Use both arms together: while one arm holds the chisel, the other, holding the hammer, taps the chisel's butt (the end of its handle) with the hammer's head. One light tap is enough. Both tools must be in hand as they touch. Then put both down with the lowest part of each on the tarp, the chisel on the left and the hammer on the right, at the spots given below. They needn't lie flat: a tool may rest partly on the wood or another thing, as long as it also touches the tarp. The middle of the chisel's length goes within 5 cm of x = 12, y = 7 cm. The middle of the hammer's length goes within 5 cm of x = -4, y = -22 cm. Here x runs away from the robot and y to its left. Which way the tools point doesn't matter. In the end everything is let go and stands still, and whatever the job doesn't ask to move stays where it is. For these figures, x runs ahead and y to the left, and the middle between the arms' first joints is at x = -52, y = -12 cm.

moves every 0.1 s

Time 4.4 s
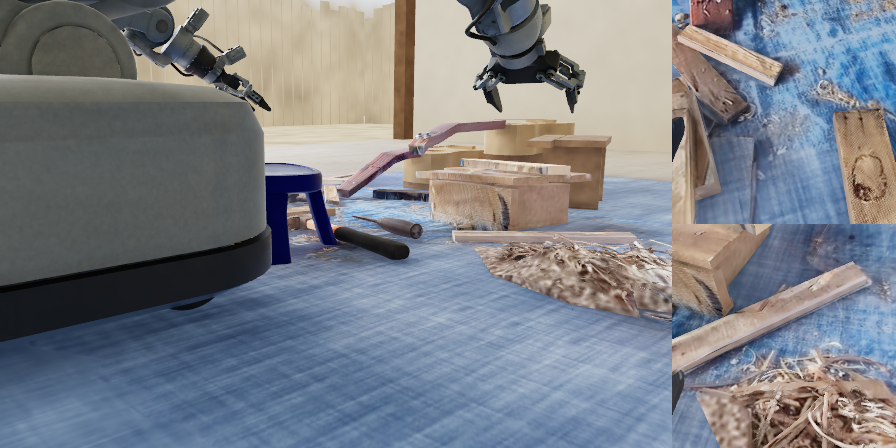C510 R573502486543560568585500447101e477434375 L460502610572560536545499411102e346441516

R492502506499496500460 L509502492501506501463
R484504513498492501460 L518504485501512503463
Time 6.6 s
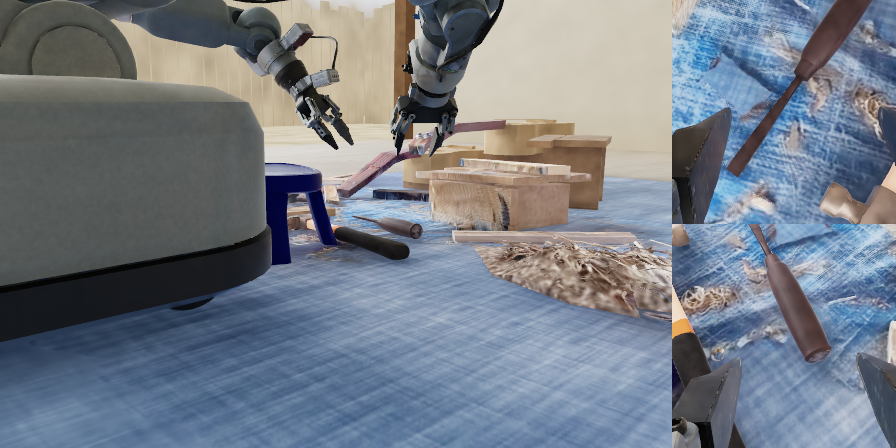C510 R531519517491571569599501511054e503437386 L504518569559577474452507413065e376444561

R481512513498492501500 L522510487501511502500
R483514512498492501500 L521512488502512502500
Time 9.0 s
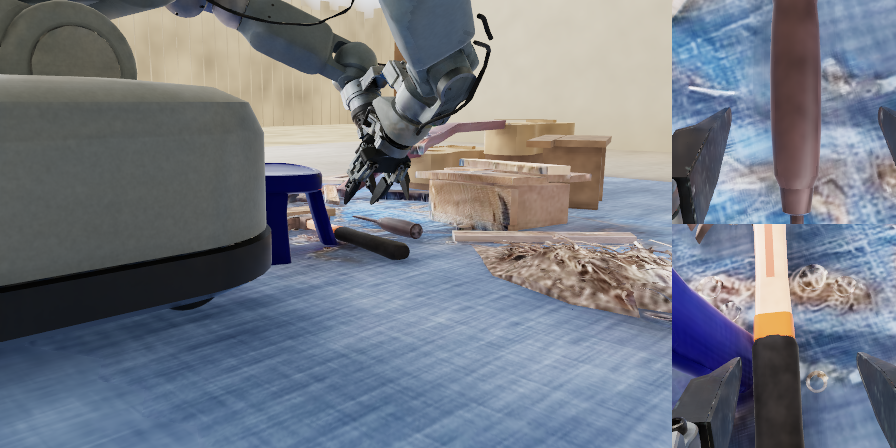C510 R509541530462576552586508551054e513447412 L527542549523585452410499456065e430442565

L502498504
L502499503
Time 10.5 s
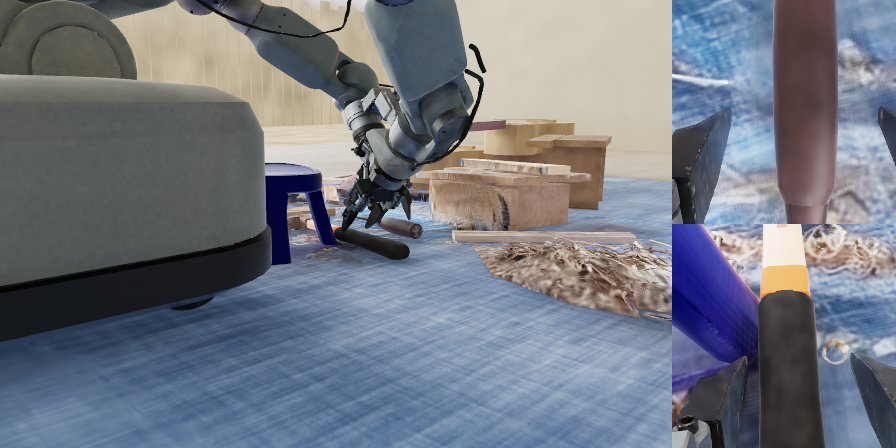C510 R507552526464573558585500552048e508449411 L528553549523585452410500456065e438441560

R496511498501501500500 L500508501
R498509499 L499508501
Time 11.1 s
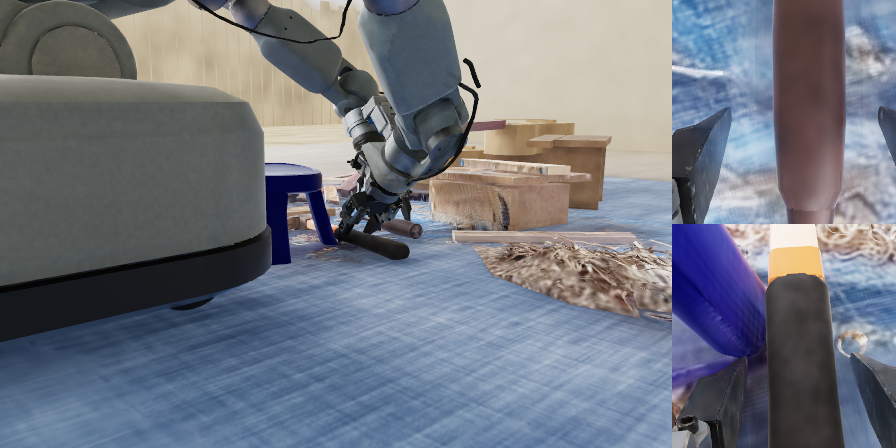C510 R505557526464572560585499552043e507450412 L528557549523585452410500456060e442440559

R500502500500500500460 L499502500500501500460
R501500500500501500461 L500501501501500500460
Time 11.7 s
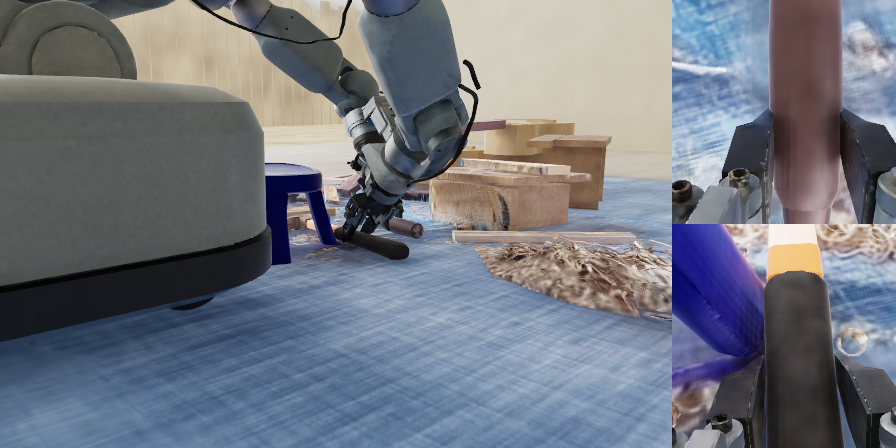C510 R505557526464572560585499552032e507450413 L528557550523585453410500457026e442439559

L499501499
L499501498
L499501499
L499501499
L499501499
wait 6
R503495501 L499488501
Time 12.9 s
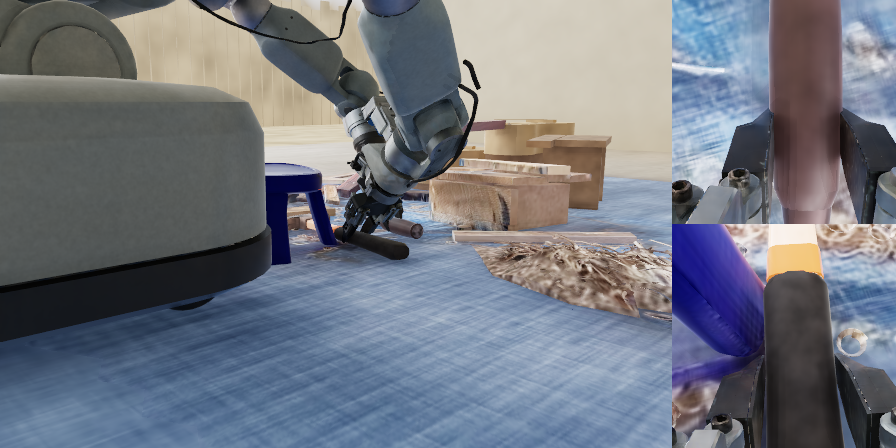C510 R505557526464572560585499552032e507450413 L527556549523585453410500456026e441440559

R505490502 L499476503
R509485503 L501466509
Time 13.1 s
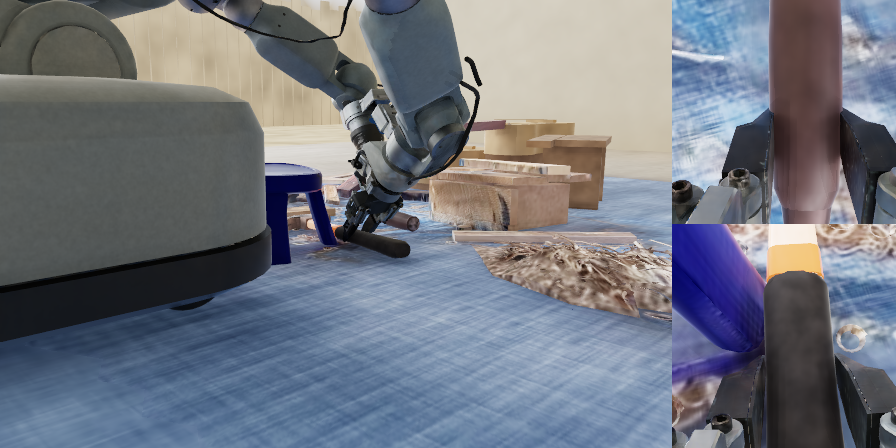C510 R506557526464572559585500552032e507450412 L526553551522586453410499456026e437440562

R512482506 L504463512501503498490
R513483508 L503467514501503498490
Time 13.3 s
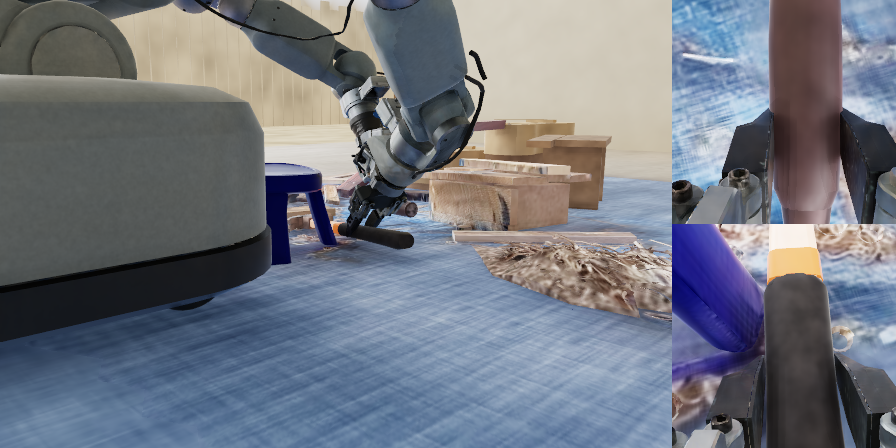C510 R507554525464572559585501552032e508449411 L525547553522585453410499457026e433440565

R516484510 L503468521502503497490
R516485509 L506469527503502497490
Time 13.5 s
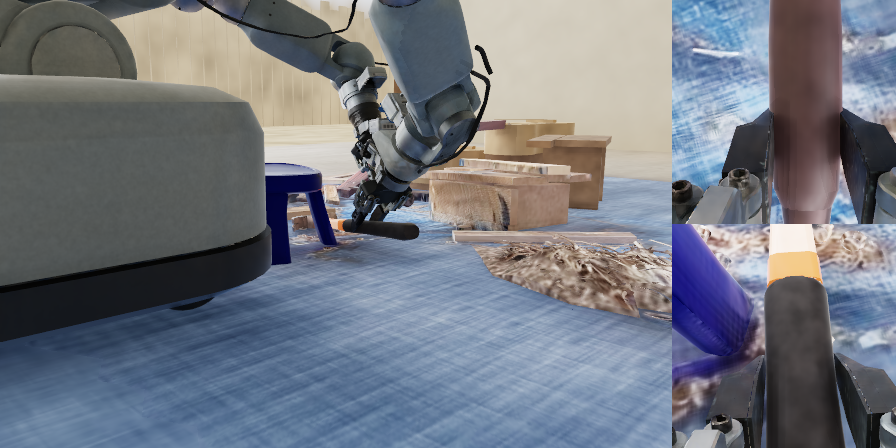C510 R509552526464572559585500552032e509449412 L524543555521585453409500459026e430439568

R516487508 L505473527503502497490
R513489507 L506478519502502497490
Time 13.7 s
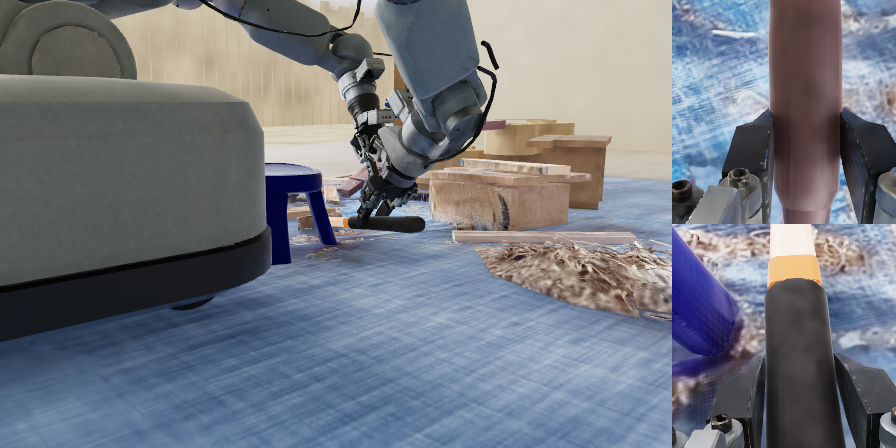C510 R512550527464572559585500552032e511448412 L524538561522586454408502460026e428437571

R511491506 L505482517502501498490
R510493505 L505484516
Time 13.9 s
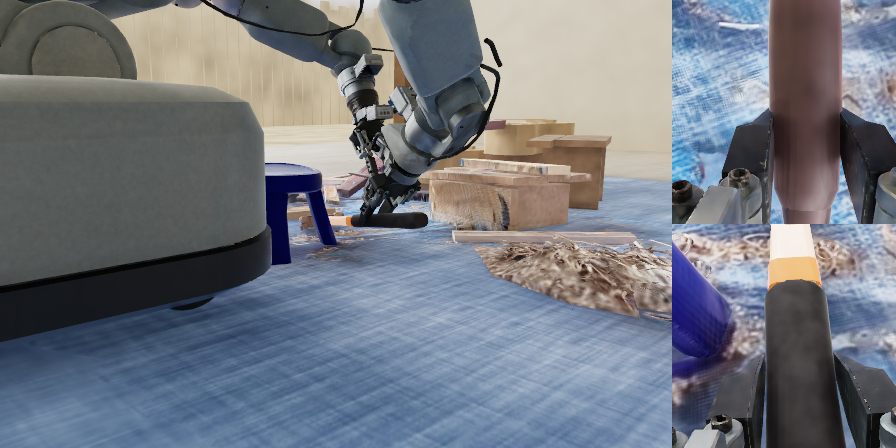C510 R513550528464572559585500552032e511448412 L524536563522586455408503460026e428436573

R510494505 L506486515502501498490
R509494505 L505487514e501489510
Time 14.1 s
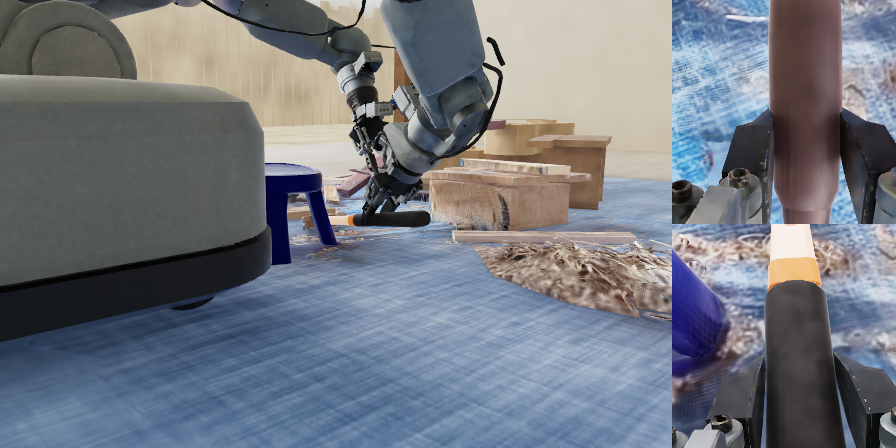C510 R514549528464572559585500552032e511448412 L524535565522587455408503461026e427435573

R509494504 L505488512e502489510
R508494504 L504490513
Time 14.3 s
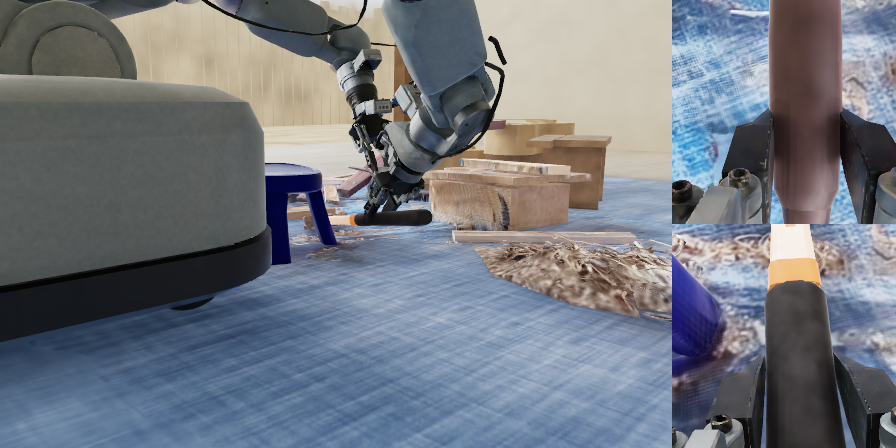C510 R515549528464572559585500552032e512448413 L524534566523587455408504461026e427434575

R508494504 L505490511502501499490
R508494505 L504490512
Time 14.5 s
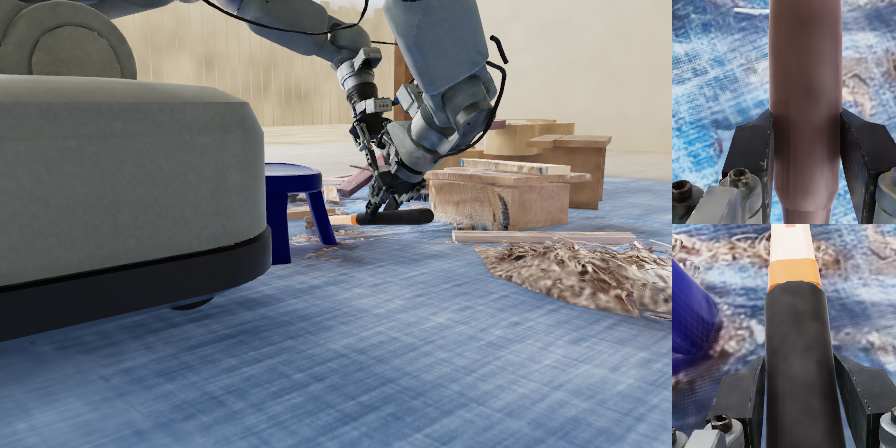C510 R515549528464572559585500552032e512448413 L524533568523587456408504461026e427433576

R508494504 L504490511
R507495504 L504492508
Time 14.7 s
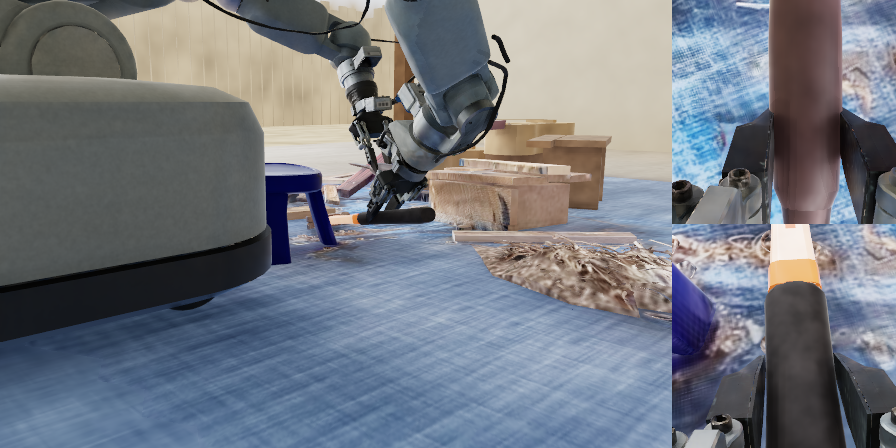C510 R516548528464572559585500552032e512448413 L524532569522587456408504462026e427432576

R505496504 L504493506
R504496504 L504494505
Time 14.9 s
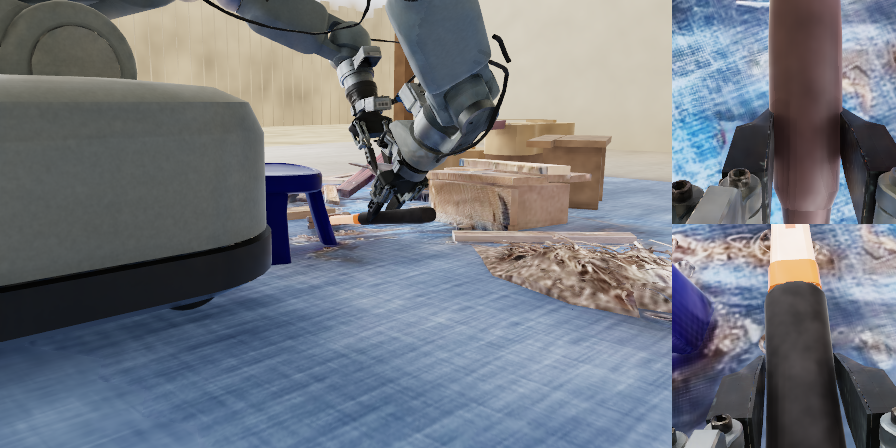C510 R516548528464572559585500552032e513448413 L524532569522587456408504462026e427432576

R504496504 L505494505
R504496504 L505493504
R503496503 L505493505
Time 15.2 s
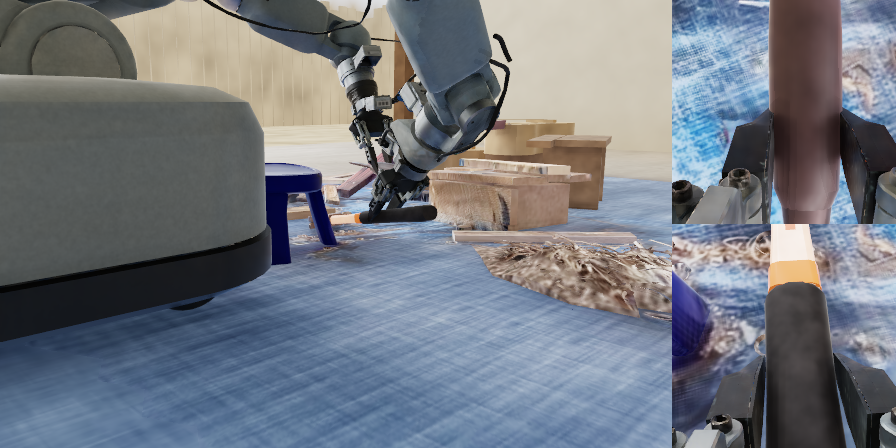C510 R517548529464572559585500552032e513448413 L524532570523587456408505462026e428432577

R501497502 L504495503
R500498501 L502498502
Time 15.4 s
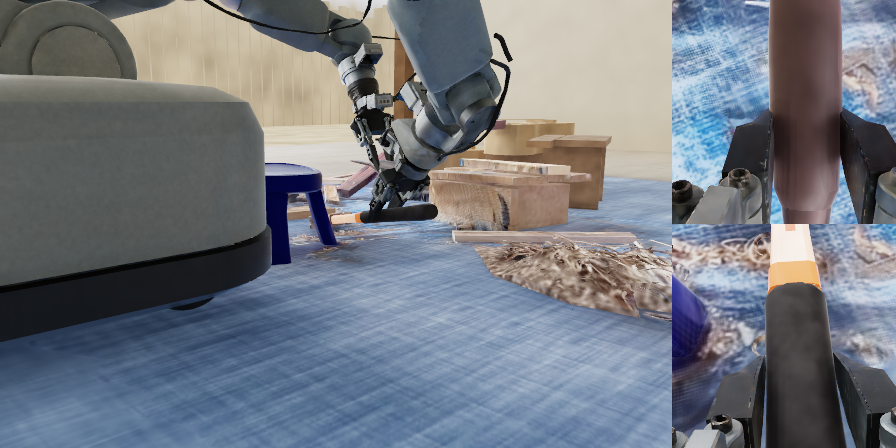C510 R517548529464572560585500552032e513448413 L525531570523587457408505462026e428432577

hold
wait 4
R510508506 L498493508502502499490
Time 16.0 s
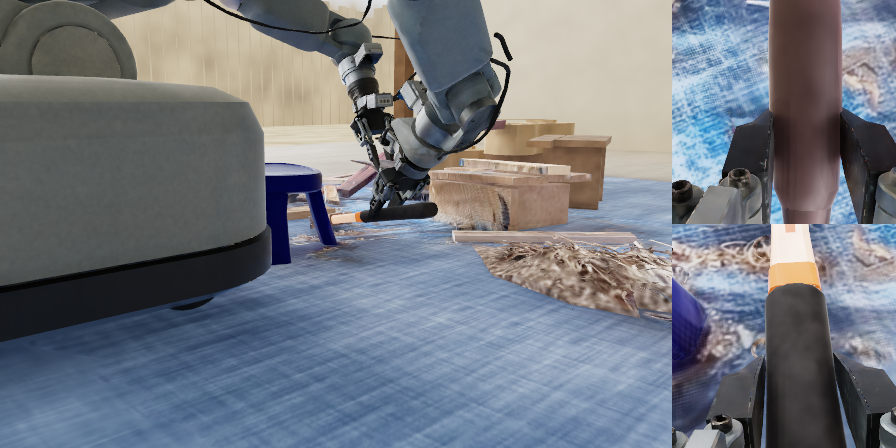C510 R518547529464571560585499552032e513448414 L525530571523587457408506462026e427431577

R519516511 L497486516503503498490
R520524511 L496480525504504497490
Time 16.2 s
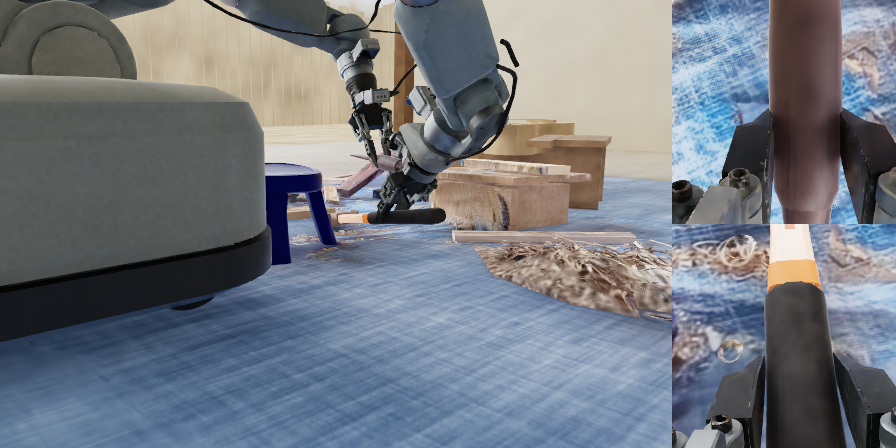C510 R522550533464571561585498552032e514449419 L524528574523588458407508465026e426430579

R514528505 L496477527505505497490
R506520499 L498484518504503498490
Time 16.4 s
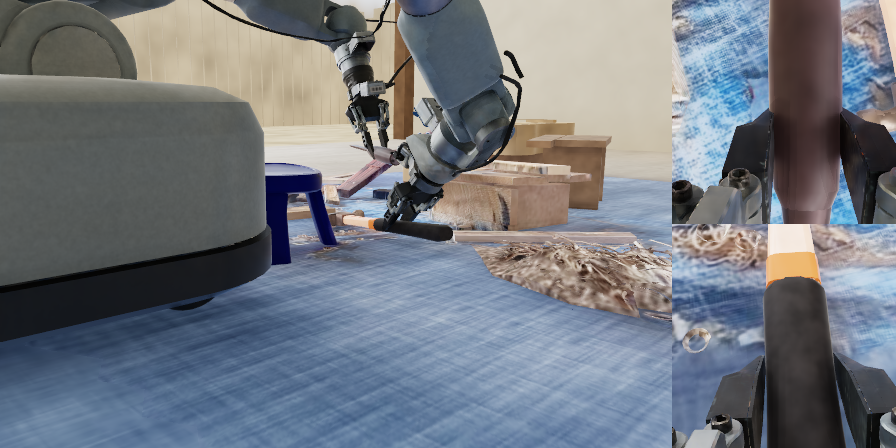C510 R524554534464571561585499552032e514450424 L523524580523589460406510467026e424428581

R502512496 L499485516503502498490
R500509497 L497484517503504498490
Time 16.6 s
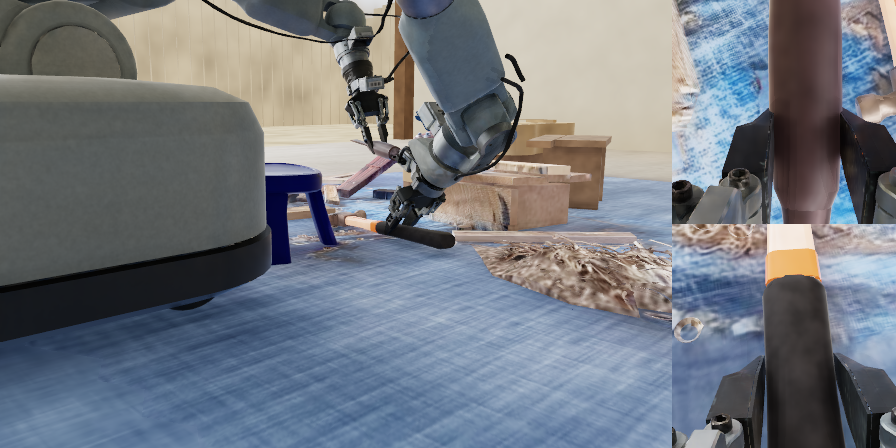C510 R525556534464571561586499552032e515450425 L522521582524589461405512470026e423427583

R498507498498500500519 L497485519503503498490
R498505498498500500519 L500489513503501498490
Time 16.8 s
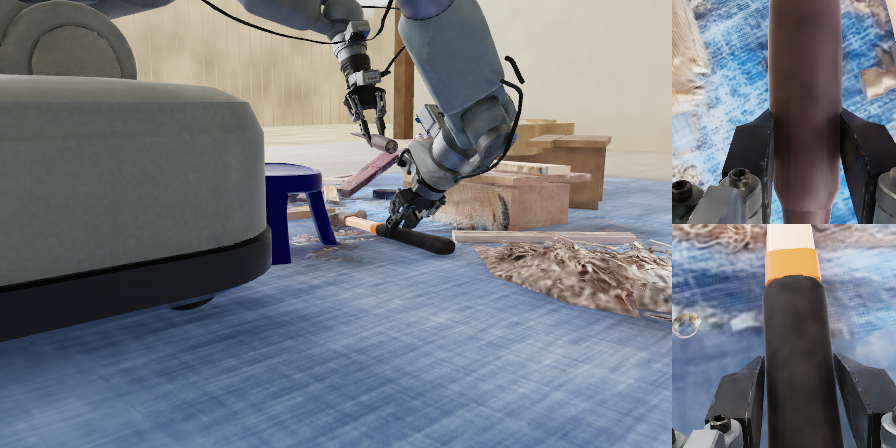C510 R525556534464571560586499551033e514450425 L522519586524590463405513471026e422425584

R494502506496500498517 L500495504
R490503510494500497506 L501498501e500493505
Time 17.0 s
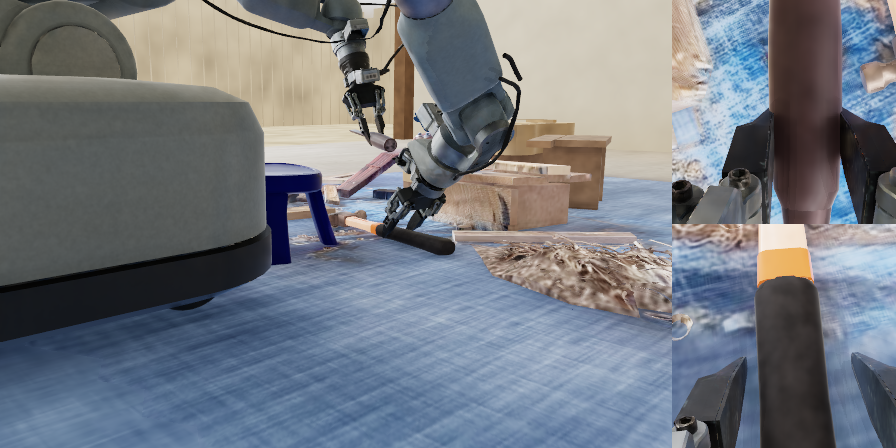C510 R525557534466573559586499551049e514450426 L521518587524590464405514472026e421425585

R485500514494499497500 Le502493504
R488502509495499497500
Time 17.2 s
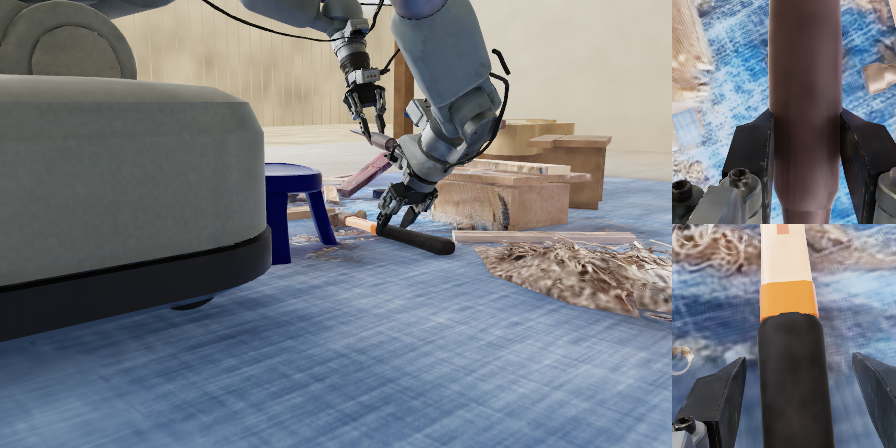C510 R523556538468576556586499551050e514450427 L522518587525590464405515472026e422423586

R492502504497499498500
R493505502496499499500
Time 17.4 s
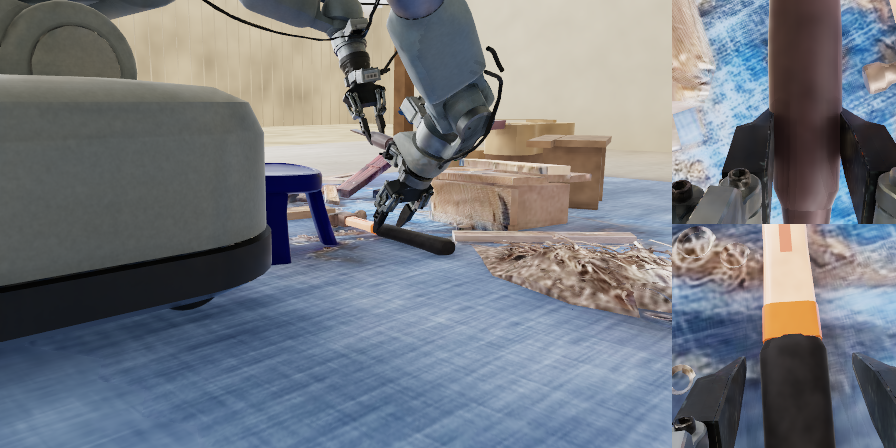C510 R522555540469578555586499551050e514451428 L522517587525590464405515472026e422423586

R494507502496500499500
R493506503496500499500
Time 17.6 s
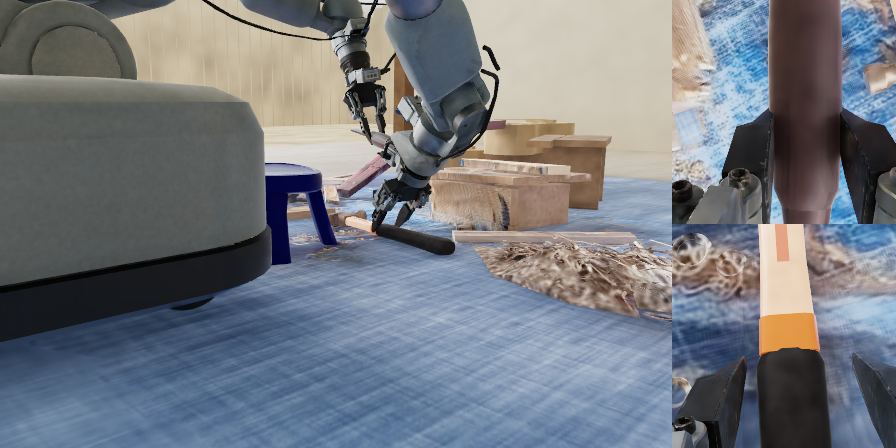C510 R521555541469578554586499551050e514451429 L522517587525590464405515472026e422423586

R493508500495500498500
R493506503496499498500
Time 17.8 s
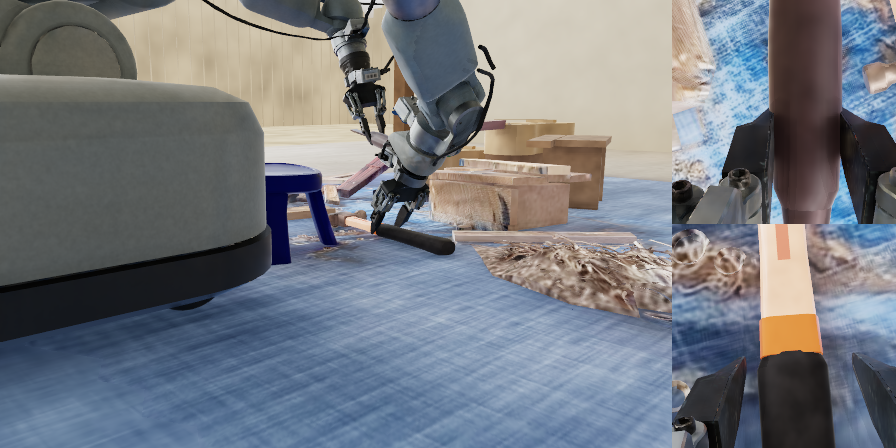C510 R521556542470580552586499550050e514451430 L522517587525590464405515472026e421423586

R493505503497499499500
R496505499498499499460 Le502495503
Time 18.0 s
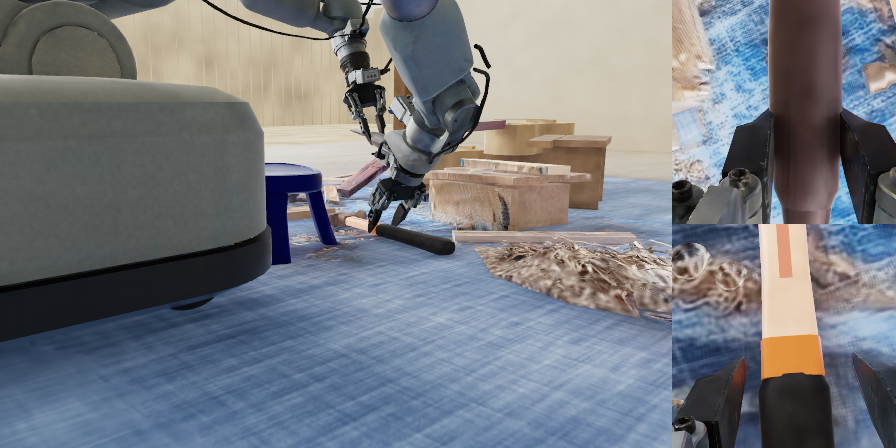C510 R520556544471581551586499551045e513451432 L522518587525590464405515471026e421423586

R497506495498500499460 Le502495503
R497506495498500500460
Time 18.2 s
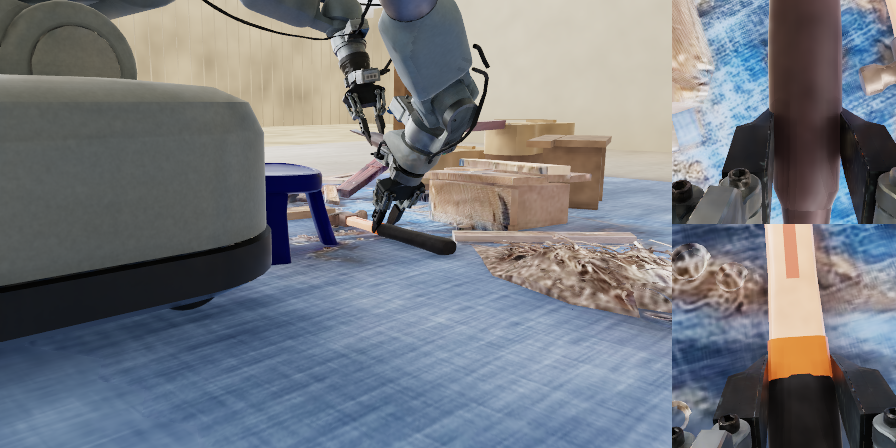C510 R519556544471581551586499551028e513451432 L522518587525590464405515472026e421422587

R498505495498500500472
R498506495498499500472
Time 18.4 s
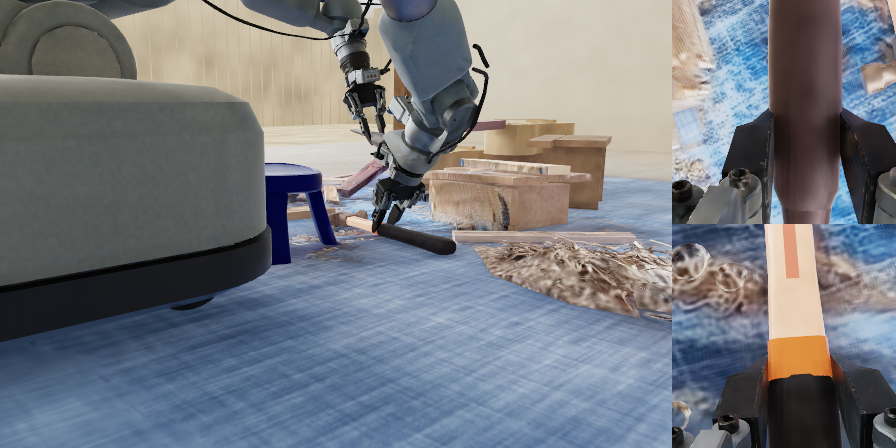C510 R519556544471581551586499551029e513451432 L522518587525590464405515472026e422422587

R498505495498500500472
R499505495
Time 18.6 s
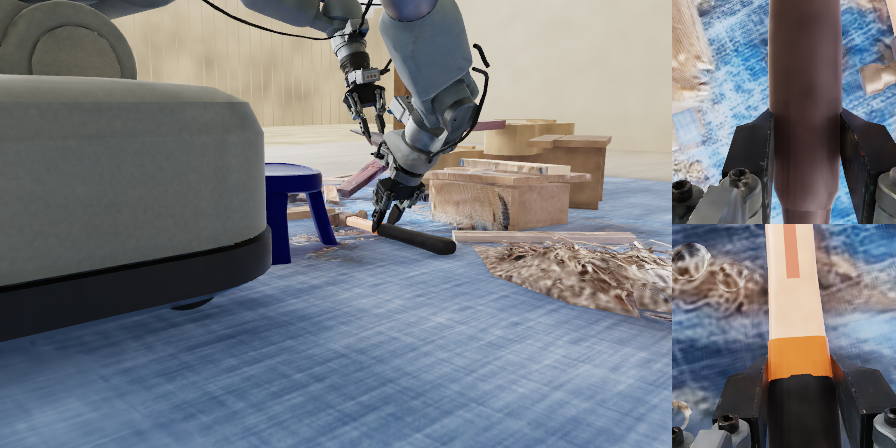C510 R519556544471581551586499551029e513451432 L522518587525590464405515472026e422422587

R499505495
R499505495
